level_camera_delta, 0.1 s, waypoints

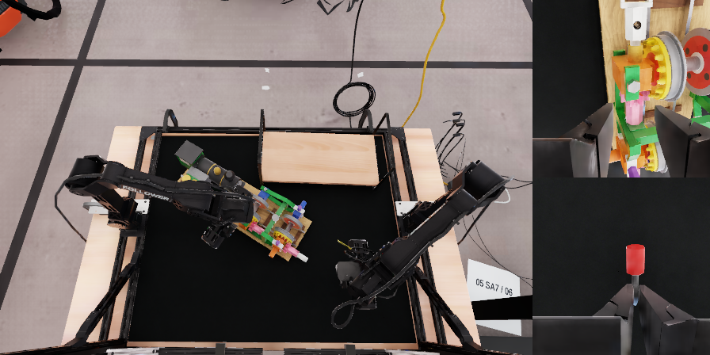R 234 970 122, -26 97 0, -1 -1 100, 3. L -93 913 275, 28 95 13, 56 -27 79, 26. Camera 1043, -1 91 41, 100 1 0

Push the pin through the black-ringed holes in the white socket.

R480490505501500506497 L510491488500501494499
